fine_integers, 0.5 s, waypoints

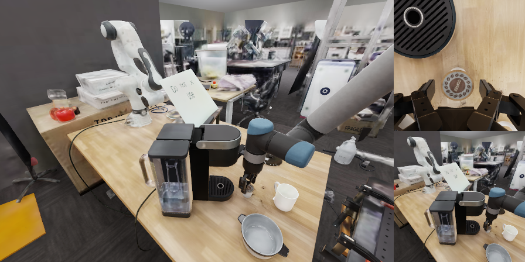R 501 158 57, 1 0 -100, 13 -99 0, 65. Camera 266 594 594, 69 -52 -50, -61 -79 -3
50060,15829,5710,31345,2096,92,6524

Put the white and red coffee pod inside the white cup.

49985,15826,5518,31345,2096,47,2515
